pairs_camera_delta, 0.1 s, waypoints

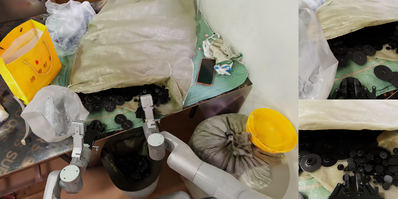R -27 28 966, -21 -57 79, 97 -20 12, 15. L -229 107 891, 9 -61 78, 100 8 -5, 17. Camera 876, 0 -50 -87

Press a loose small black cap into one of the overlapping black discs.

R: position x=+1 y=+0 z=+1 rotation rx=-0.1 ry=+0.3 rz=-0.2 grip=-7 | L: position x=-1 y=+1 z=+0 rotation rx=-0.2 ry=-0.1 rz=+0.0 grip=-17
